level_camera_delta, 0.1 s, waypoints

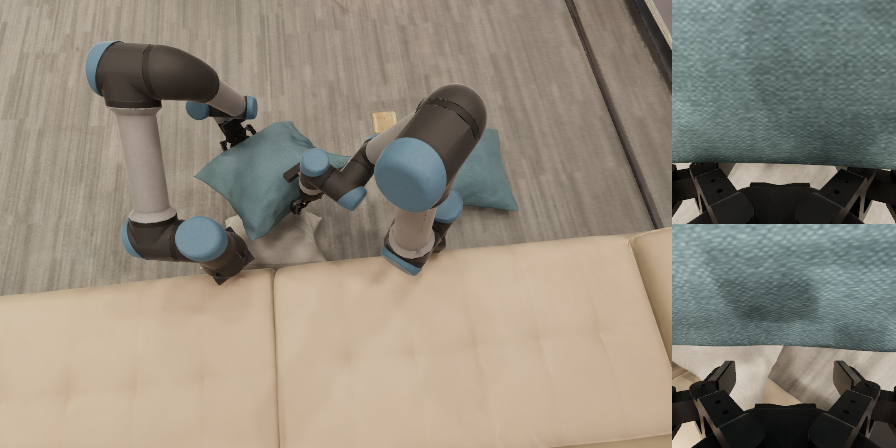R -92 1117 423, -13 99 -3, 74 12 66, 85. L -345 1245 678, 40 72 -57, -73 -12 -67, 85. Camera 1534, 0 95 30, 100 0 0

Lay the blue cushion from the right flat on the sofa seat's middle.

R514482471505506498501 L536477486504507497501
